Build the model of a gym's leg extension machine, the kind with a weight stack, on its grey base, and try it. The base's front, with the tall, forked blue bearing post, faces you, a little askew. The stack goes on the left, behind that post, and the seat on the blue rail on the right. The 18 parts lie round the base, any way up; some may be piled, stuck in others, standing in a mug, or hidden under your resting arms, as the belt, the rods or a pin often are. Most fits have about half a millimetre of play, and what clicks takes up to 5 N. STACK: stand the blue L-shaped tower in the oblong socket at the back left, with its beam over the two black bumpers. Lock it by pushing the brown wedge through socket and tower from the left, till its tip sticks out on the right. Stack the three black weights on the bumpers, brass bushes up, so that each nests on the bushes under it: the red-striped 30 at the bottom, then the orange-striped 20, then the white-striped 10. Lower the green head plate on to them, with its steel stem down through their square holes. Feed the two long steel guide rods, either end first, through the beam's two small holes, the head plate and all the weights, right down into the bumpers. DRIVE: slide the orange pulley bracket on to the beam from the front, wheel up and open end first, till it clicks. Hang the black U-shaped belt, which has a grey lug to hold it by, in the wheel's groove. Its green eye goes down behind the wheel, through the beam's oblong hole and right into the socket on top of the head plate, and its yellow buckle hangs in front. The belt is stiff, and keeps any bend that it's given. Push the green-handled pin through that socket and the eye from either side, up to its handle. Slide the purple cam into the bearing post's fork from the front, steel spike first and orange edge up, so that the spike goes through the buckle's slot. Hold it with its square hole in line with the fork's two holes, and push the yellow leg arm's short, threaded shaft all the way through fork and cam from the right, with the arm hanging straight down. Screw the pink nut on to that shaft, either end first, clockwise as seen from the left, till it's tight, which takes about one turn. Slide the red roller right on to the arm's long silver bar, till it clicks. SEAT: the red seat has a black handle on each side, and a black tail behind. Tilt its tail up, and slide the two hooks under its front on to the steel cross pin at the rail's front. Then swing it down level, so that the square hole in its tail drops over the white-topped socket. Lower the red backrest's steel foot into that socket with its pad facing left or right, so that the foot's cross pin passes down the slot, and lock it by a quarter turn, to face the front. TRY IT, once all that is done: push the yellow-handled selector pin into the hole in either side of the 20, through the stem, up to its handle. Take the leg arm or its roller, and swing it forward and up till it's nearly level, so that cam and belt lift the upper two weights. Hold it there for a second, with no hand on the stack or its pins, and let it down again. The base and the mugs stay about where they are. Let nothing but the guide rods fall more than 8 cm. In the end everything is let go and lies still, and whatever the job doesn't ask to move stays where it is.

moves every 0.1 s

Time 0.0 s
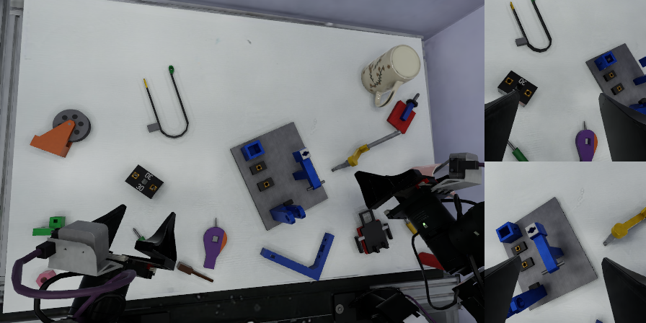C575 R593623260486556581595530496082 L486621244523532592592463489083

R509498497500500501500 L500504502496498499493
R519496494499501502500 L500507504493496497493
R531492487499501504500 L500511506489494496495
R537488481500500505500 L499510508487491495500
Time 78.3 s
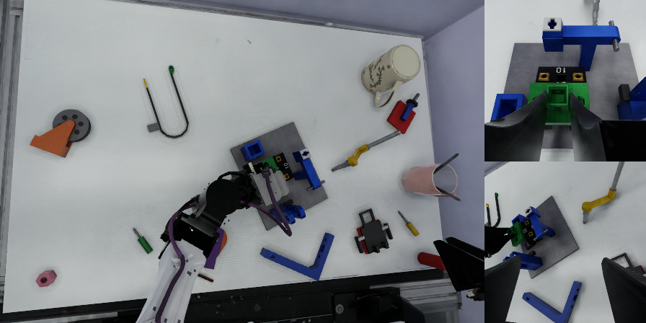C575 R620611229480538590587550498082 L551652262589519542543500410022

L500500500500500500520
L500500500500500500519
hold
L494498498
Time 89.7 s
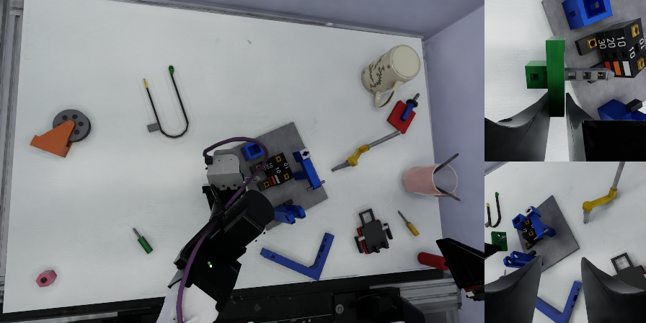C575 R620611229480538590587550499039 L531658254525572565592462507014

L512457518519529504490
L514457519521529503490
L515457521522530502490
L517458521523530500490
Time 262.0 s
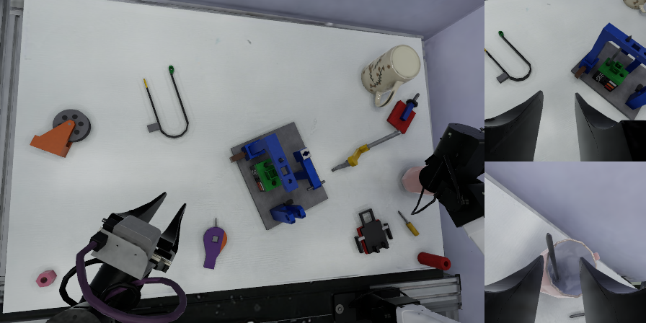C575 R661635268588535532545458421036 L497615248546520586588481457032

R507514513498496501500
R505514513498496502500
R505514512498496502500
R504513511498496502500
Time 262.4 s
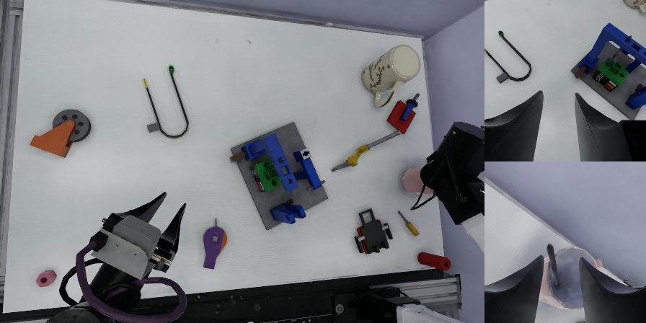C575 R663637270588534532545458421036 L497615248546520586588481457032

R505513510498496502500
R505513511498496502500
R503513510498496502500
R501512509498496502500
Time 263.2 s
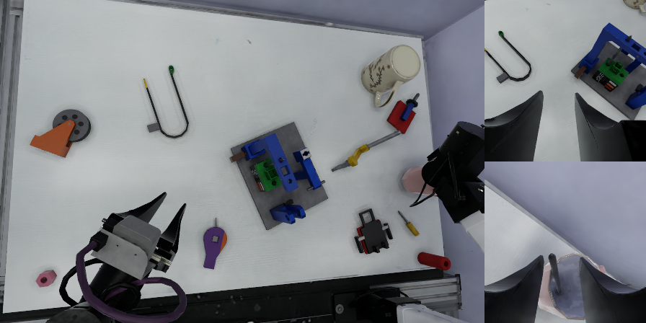C575 R665638272588535533546458422036 L497615248546520586588481457032

R498509506498497502500
R499506503498498501500
R500503501
R500500500
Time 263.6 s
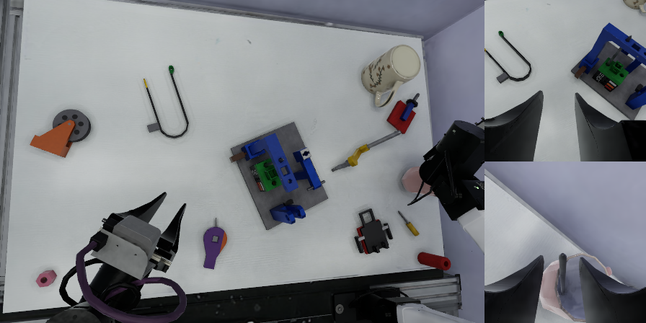C575 R665640273586536535549457424036 L497615248546520586588481457032

hold
hold
hold
R500499500500500500464
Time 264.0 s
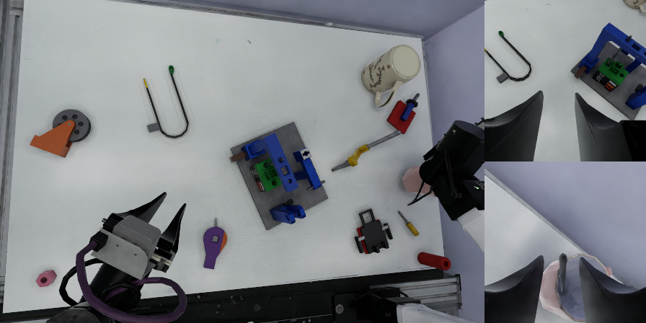C575 R665640273586536535549457424036 L497615248546520586588481457032

R500499500500500500464
R500499500500500500476
R500499500500500500494
R500499500500500500493
R500499500500500500493
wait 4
R498491504
R497482508
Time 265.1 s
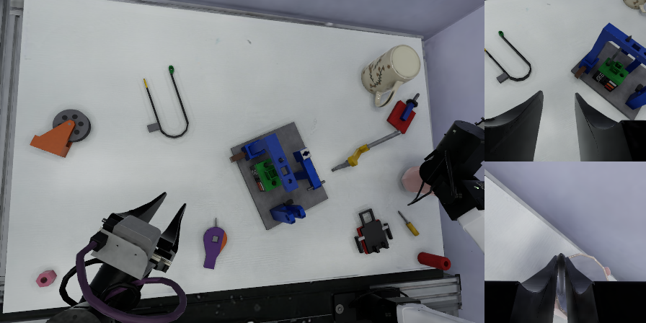C575 R665640273587536534548456424007 L497615248546520586588481457032

R496471513
R496463516
R495461516
R494463513
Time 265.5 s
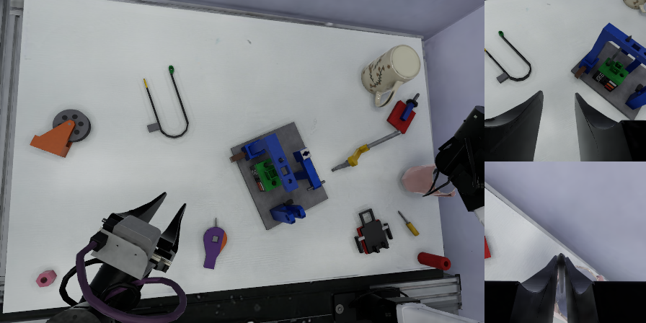C575 R665629278587536535548458423007 L497615248546520586588481457032

R493465512
R493466511
R494465511
R494465510
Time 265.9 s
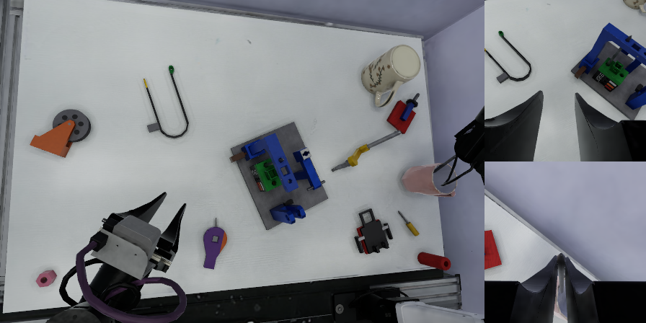C575 R664619283586536535549459423007 L497615248546520586588481457032

R491465509499500499493
R488466507499499499493
R479469505500496500493
R473472506501494500493
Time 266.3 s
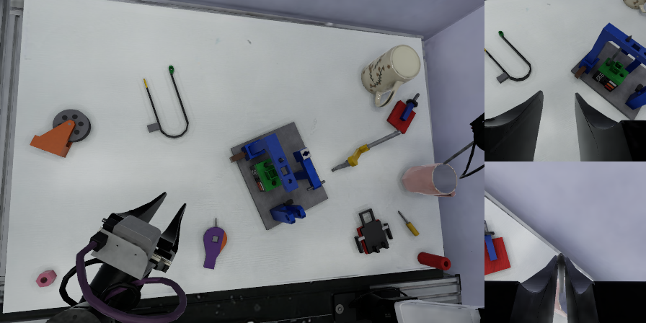C575 R660609287585536538551460424007 L497615248546520586588481457032

R465475506502492501493
R460476507503490501493
R459476508503490502493
R456481507504488502493
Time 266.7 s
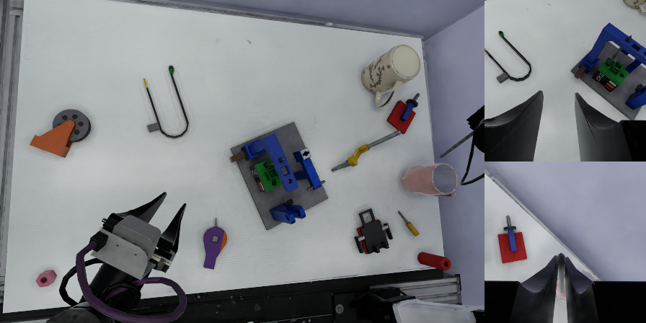C575 R648602289580536548559462429007 L497615248546520586588481457032

R454484506505488503493
R452488504505487503493
R465488501505490503493
R466486498506490504493
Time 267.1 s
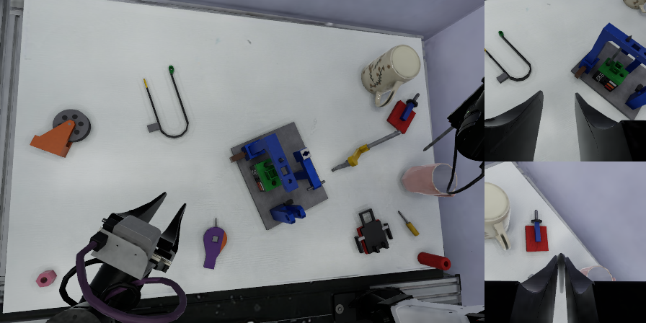C575 R635602292572537558569464437007 L497615248546520586588481457032

R465483496508490504493
R457481495509488505493
R463482497509490504493
R462482497509490505493
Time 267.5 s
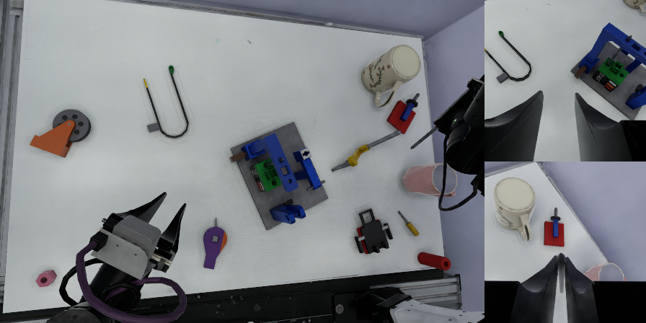C575 R624600291564537567576467445007 L497615248546520586588481457032

R463484496509490505493
R456484494509487506493
R464484494508490505493
R464481493509489506493
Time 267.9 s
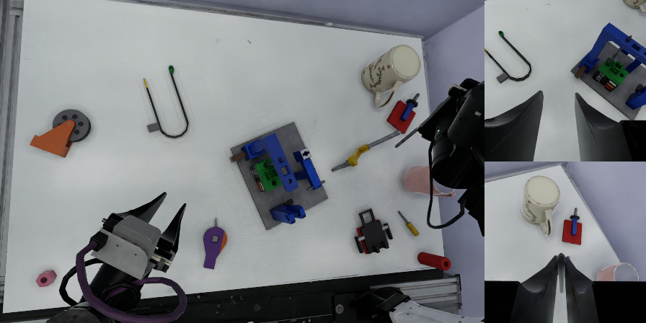C575 R612599289555537575583471453007 L497615248546520586588481457032

R464480492509489506493
R457480490509487507493
R464481491508489506493
R464482490508489507493
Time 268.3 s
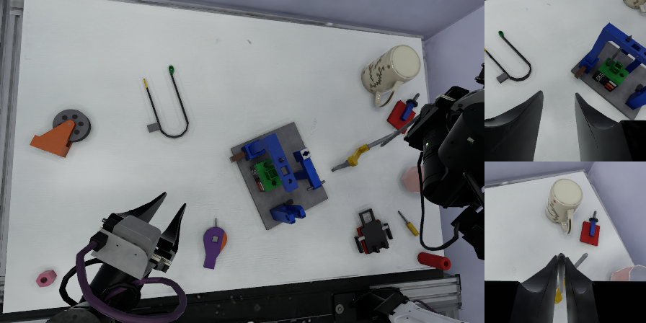C575 R601596287545536582589475462007 L497615248546520586588481457032

R465483488508489507493
R458483485508487507493
R464483488508489507493
R465481486508489508493
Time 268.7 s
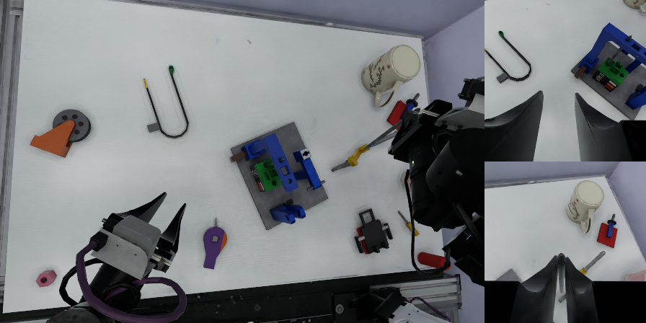C575 R590595283534535587594479472007 L497615248546520586588481457032

R466481485508489508493
R460481481508487508493
R466482484507489508493
R466481483507489508493
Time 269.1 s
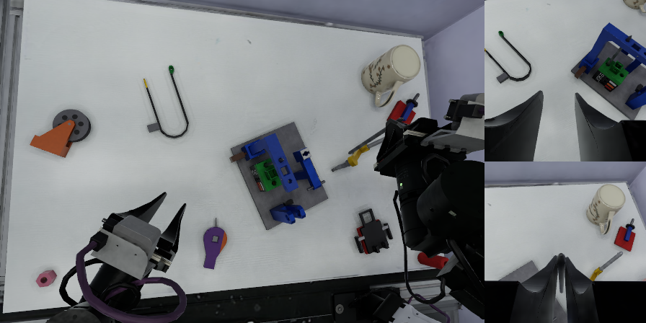C575 R580593278522534591597484483007 L497615248546520586588481457032

R467481482507489508493
R461481477507487509493
R468483481506489508493
R470482479506488509493
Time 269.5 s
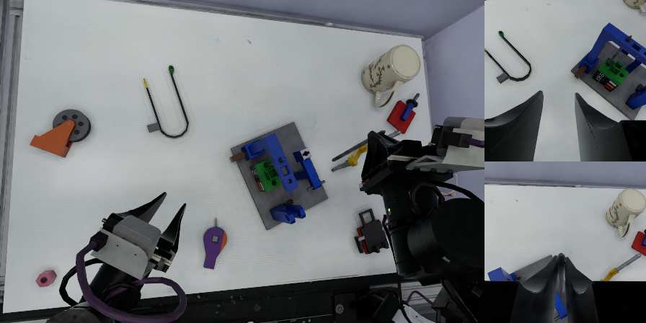C575 R570591273510532594599487494007 L497615248546520586588481457032

R470482478506488510493
R464482472506486510493
R469481477506488509493
R473482479505489509493
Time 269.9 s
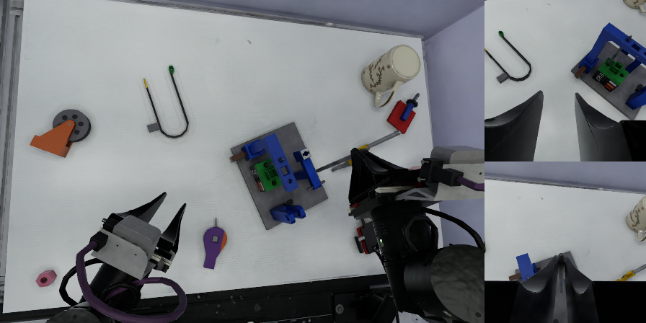C575 R561590266497531595599492506007 L497615248546520586588481457032

R478484482505491509493
R478486480504491509493
R480486482504492508493
R484490486504494508493
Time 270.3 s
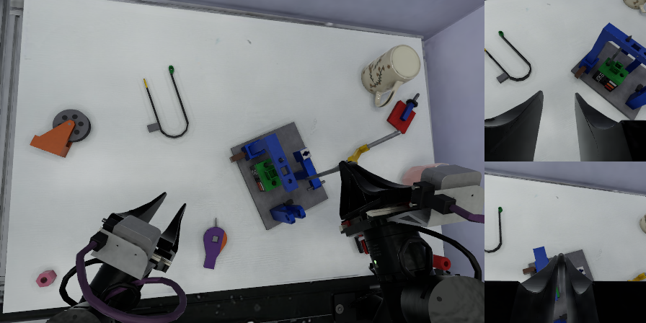C575 R556589261489530595599494513007 L497615248546520586588481457032

R490494491504496508493
R491498492504496507493
R492495493504497507493
R493492494504497508493
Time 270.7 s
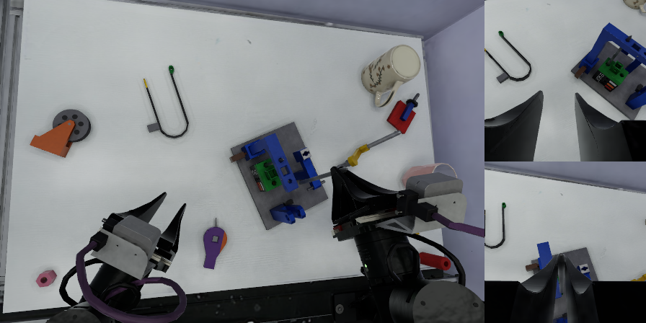C575 R554593259487530595599494515007 L497615248546520586588481457032

R494491496504498508493
R495493496504498507493
R496494496504498507493
R495493496503498506493
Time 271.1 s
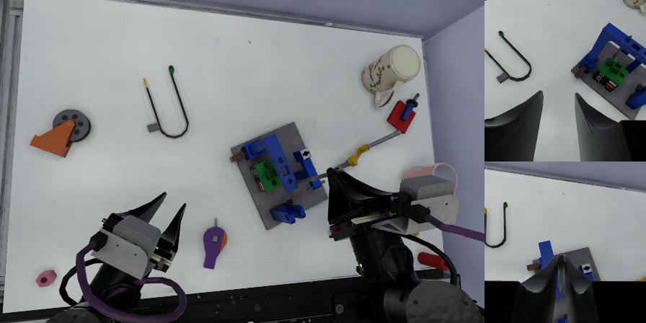C575 R554595259487529595599495516007 L497615248546520586588481457032

R495490497503498506493
R495489497503498506493
R495490497503498506493
R495490497503499506493
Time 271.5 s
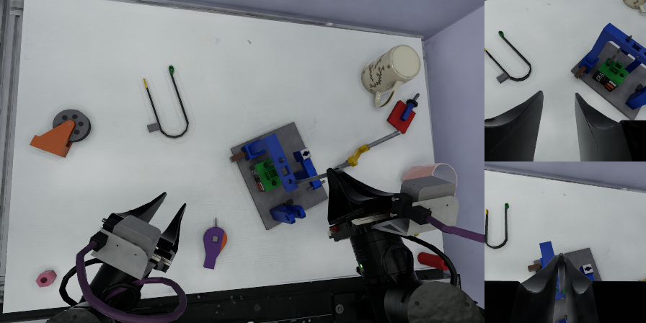C575 R554595259486528595599496516007 L497615248546520586588481457032

R496490497503499505493
R496490497502499505493
R498492497502499504493
R500494499
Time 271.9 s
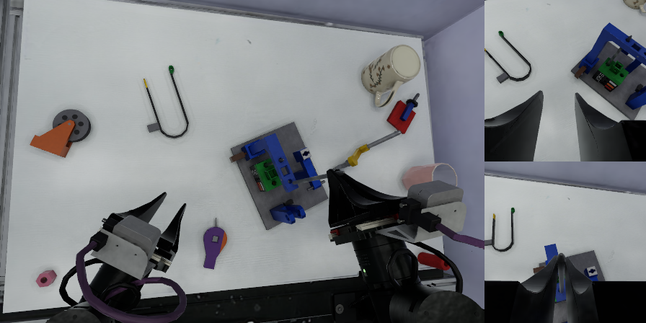C575 R553592258484526595599500517007 L497615248546520586588481457032

R500498500
R499500500
R499503500
R499503500
R499503500
R499503500
R500503500
R500503500
R500503501
R500503501
R500506500501500499493
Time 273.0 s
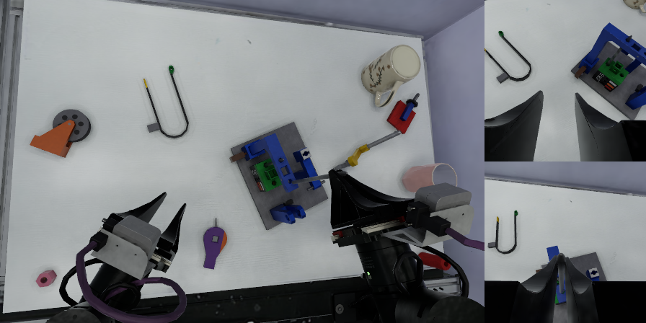C575 R553591258483525595599501517007 L497615248546520586588481457032

R500509500503500499493
R501509499503500499493
R502500499504500501493
R502496498503500501493
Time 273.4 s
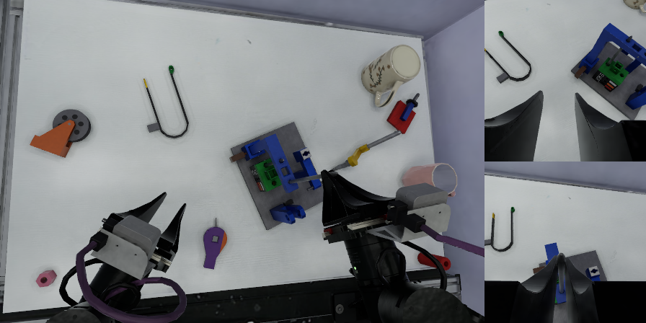C575 R553596259484525596599499517007 L497615248546520586588481457032

R502496498
R501496498
R500496497
R503495499
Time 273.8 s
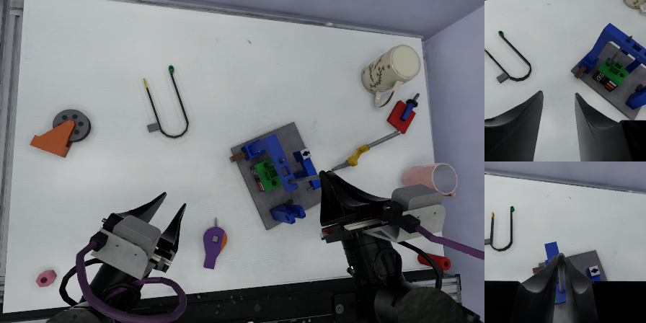C575 R553598258484524596599499517007 L497615248546520586588481457032

R505494501
R503495499
R501494498
R502495499
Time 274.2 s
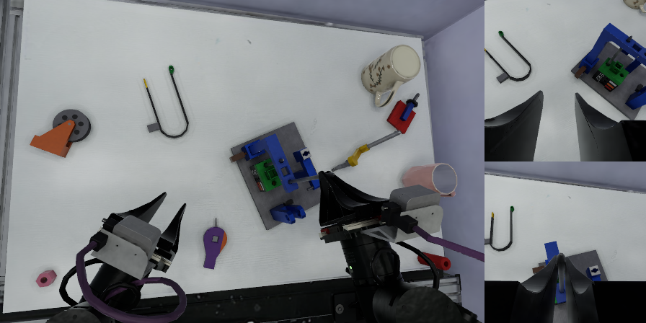C575 R553598258484524596599499517007 L497615248546520586588481457032

R503497500
R503497500
R503494500
R503492500
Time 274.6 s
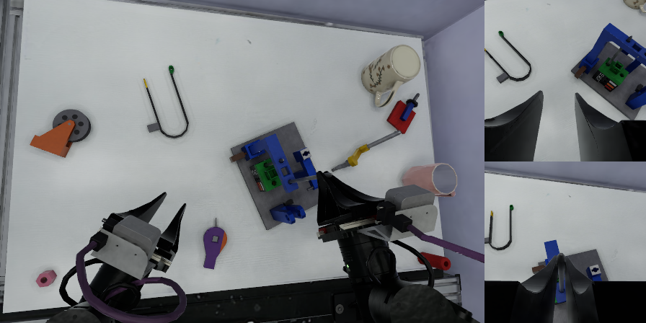C575 R553600258484524596599499517007 L497615248546520586588481457032

R503491500
R503491500
R503491500
R503491500
R503493500
R502496501
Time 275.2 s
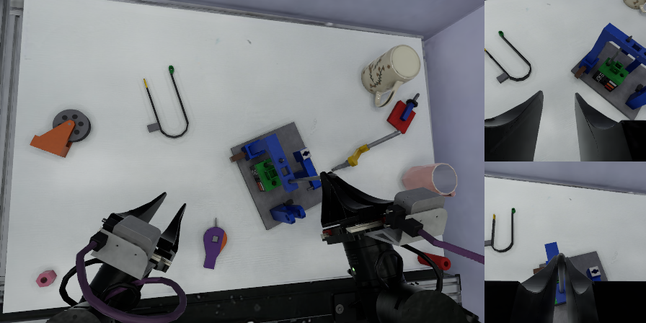C575 R553597258483523596598500517007 L497615248546520586588481457032

hold
hold
R499502500
R499502500
R499502500
R500502501
R500502501
R500502501
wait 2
R499508500
R499514500
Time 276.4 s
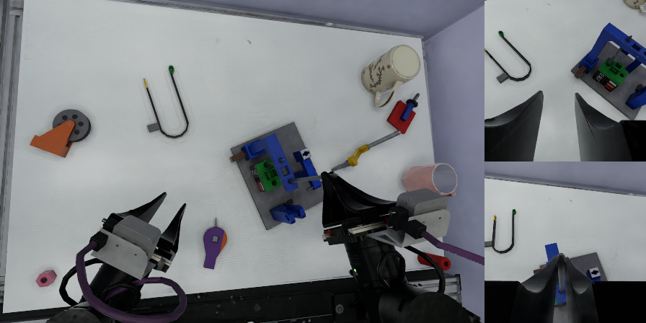C575 R553598258483522596598500518007 L497615248546520586588481457032

R499520500
R500521501
R501519501
R501518500
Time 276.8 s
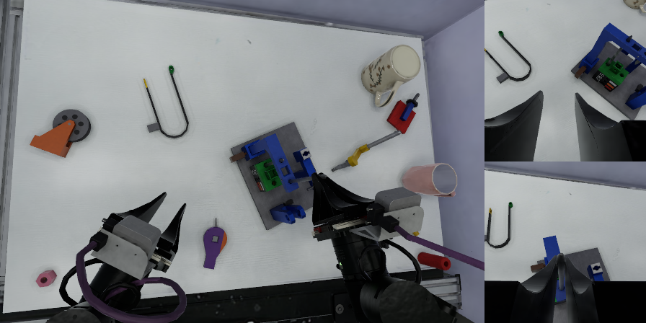C575 R553605258483524596598499518007 L497615248546520586588481457032

R501517500
R500516499
R501515500
R501515500
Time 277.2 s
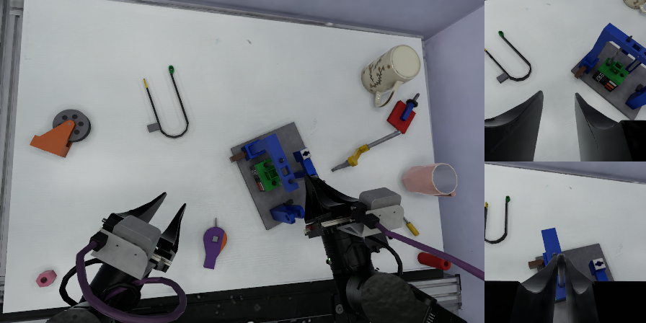C575 R553612258483524596598499518007 L497615248546520586588481457032

R501515500
R501516500
R500517500
R500518500
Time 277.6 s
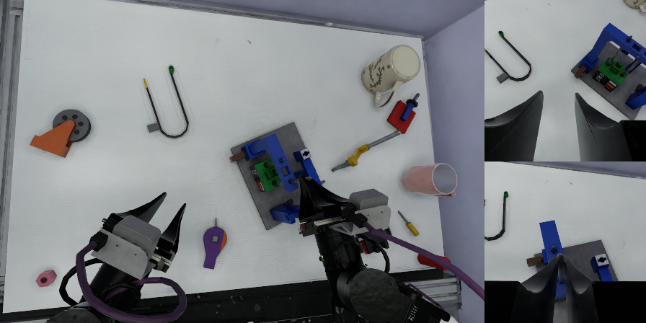C575 R553617258483523596598499518007 L497615248546520586588481457032

R500512501
R500512501
R499512501
R500514501
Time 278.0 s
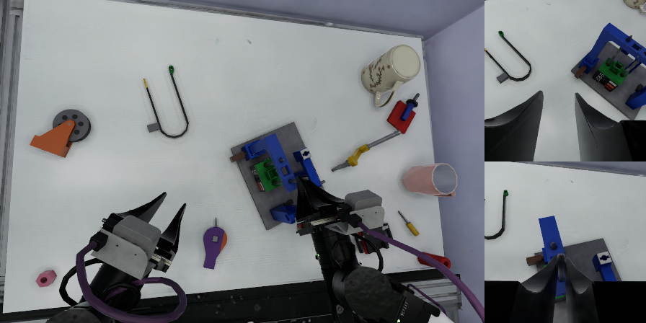C575 R553621258483522596598500518007 L497615248546520586588481457032

R500512501
R500510501
R500510500
R500512500
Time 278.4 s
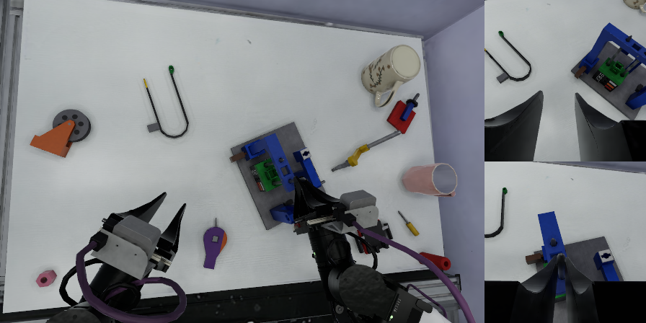C575 R553623258483522596598500518007 L497615248546520586588481457032

R500513501
R500510501
R500507501
R500504500
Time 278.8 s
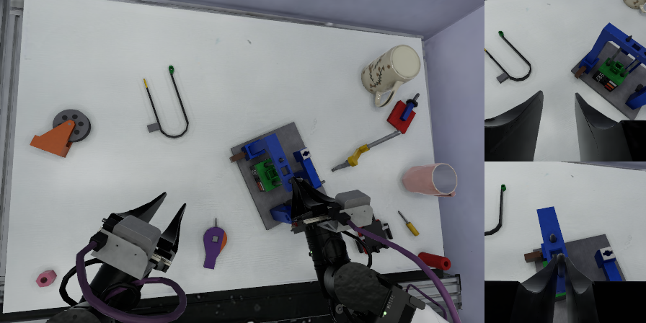C575 R553625258483523596598500518007 L497615248546520586588481457032

R500503500
R501503500
R501503500
R500503500
R500502500
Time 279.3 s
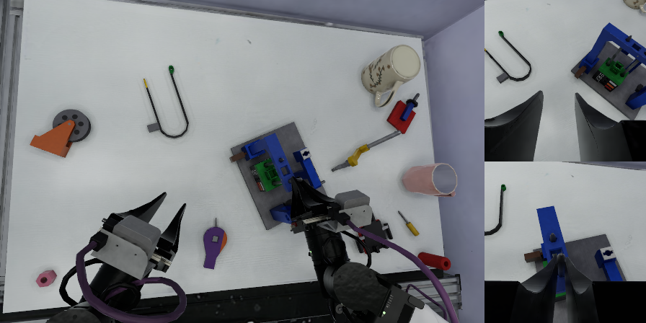C575 R553626258483523596598500518007 L497615248546520586588481457032

hold
hold
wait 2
R501500500500500500520
R501501501500500500520
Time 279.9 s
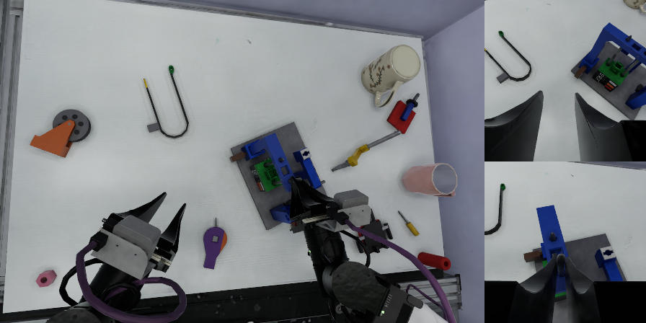C575 R553626258483523596598500518007 L497615248546520586588481457032

R501501501500500500518
hold
R501503500
R501503500
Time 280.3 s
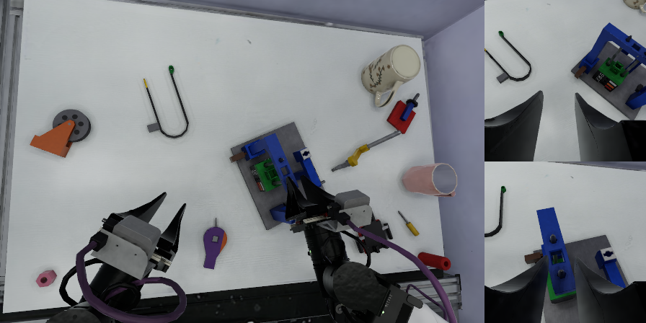C575 R553626258483522596599501517026 L497615248546520586588481457032

R501501494
R501499487
R502498482
R503496480
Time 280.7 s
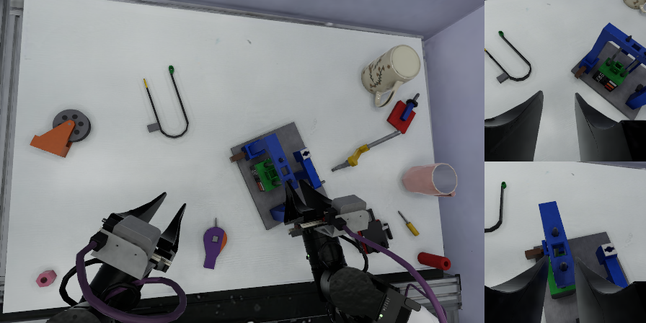C575 R552627256482522596598499518026 L497615248546520586588481457032

R505494482
R506494486
R506496488
R506499488
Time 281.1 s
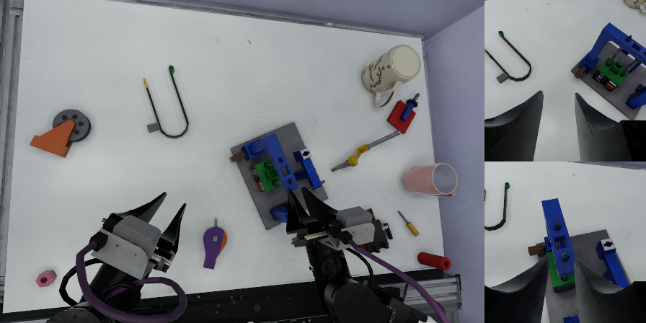C575 R553625252482521596598500518026 L497615248546520586588481457032

R506499487
R506498486
R505498489
R505498492
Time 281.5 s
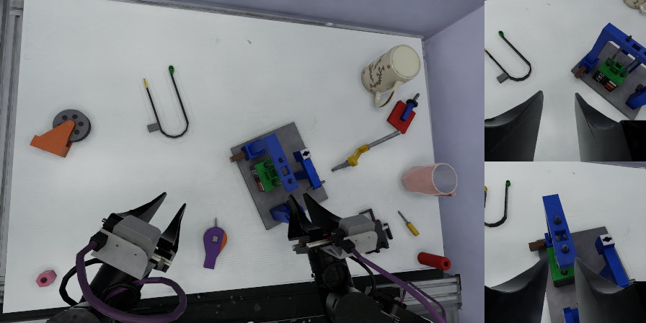C575 R553624250482521596598500518026 L497615248546520586588481457032

R505500495
R504501495
R503500495
R503500495
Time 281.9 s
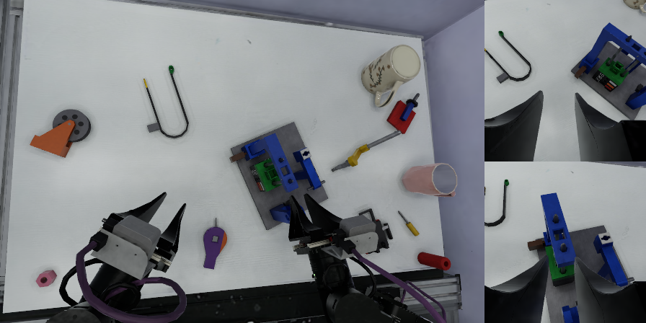C575 R554624249483522596598500518026 L497615248546520586588481457032

R503499496
R502499498
hold
hold
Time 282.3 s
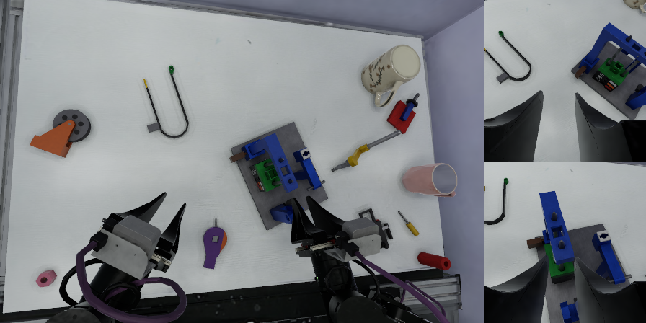C575 R555624249483522596598500518026 L497615248546520586588481457032

hold
hold
hold
R503492499498495501500 L494503507498499503540
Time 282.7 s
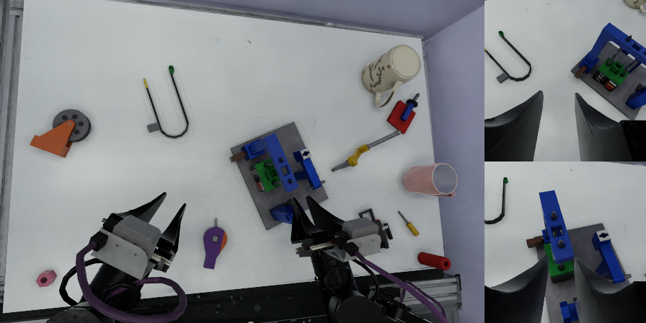C575 R555624248483523596598499518026 L497615248546520586588481457038

R508484497497491501500 L488506513496497506540
R513474492496486502500 L478510522494496510537
R516466488495482503500 L472511527492495513511
R513471487495481502500 L473507523493496513507
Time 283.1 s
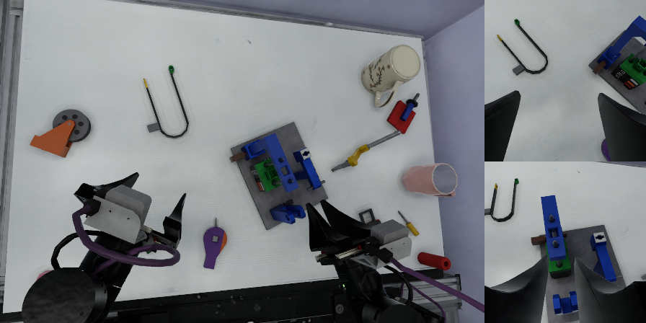C575 R560617246473524593596505527026 L490620256539532587592485464081

R510475482495479500500 L473509521493498513500
R508477478496478500500 L471509519493499514500
R508476476496478500500 L468510520492499513500
R511473471498477501500 L467514519491500513500
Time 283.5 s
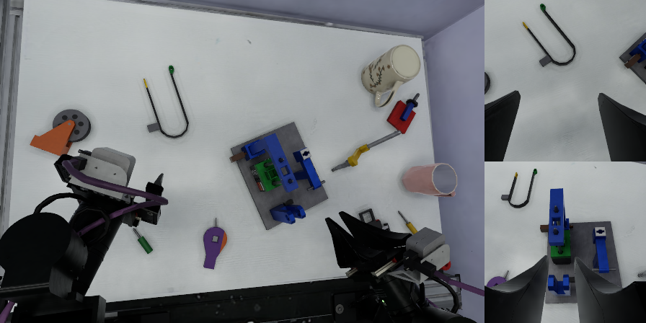C575 R565611240458528586591508542026 L480625263530544584595492470081

R513471467498477502500 L467516517490500512500
R512474466499477501500 L469515514490501511500
R512476462499477501500 L469516513490502510500
R512479460500477501500 L468516512490503510500
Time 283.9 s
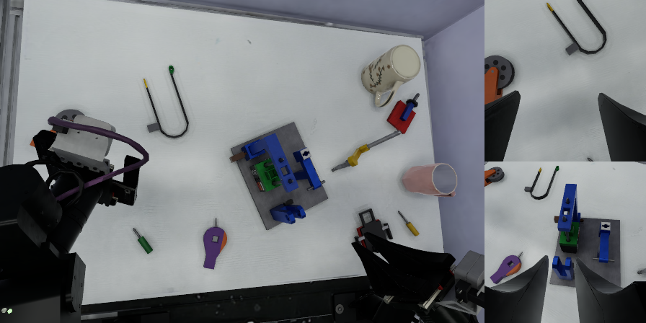C575 R572604231443527578582512556026 L469631268523556579596499473081

R512481457500477501500 L467517511490503509500
R513483455501478502500 L467518509489503508500
R512484454501478502500 L468519507489504507500
R512485453502478502500 L468519505489504506500
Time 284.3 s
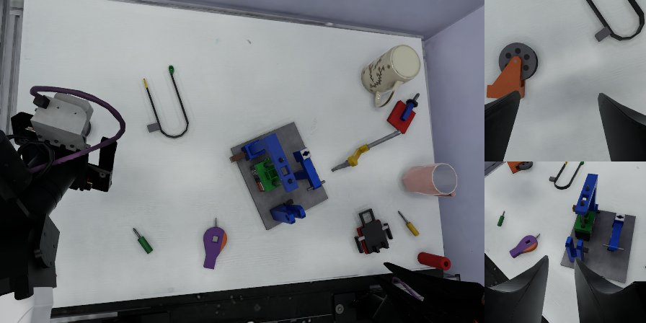C575 R578601220432525568573514567026 L459638272519566573596502473081

R511486455502480502500 L467521503489504505500
R509487457503481502500 L467522502489505504500
R507488460503482502500 L469521501489505504500
R505490468503485501500 L470522499489505503500
